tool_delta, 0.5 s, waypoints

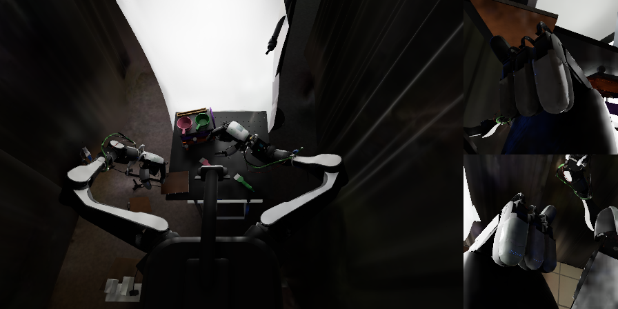R -81 941 531, -88 5 -48, 44 46 -77, 55, tips 35 110 72, 37 31 78, 23 74 6, 39 72 -7, 54 70 -19. L -349 1094 426, 49 31 -82, 61 55 57, 52, tips 33 -112 77, 35 -35 79, 19 -74 13, 34 -73 -1, 48 -73 -14. Camera 1163, -1 89 46, 100 1 0

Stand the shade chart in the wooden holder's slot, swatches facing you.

R450485532429526450485t501496500i500504499 L528498495482430443489t501503500i500497499
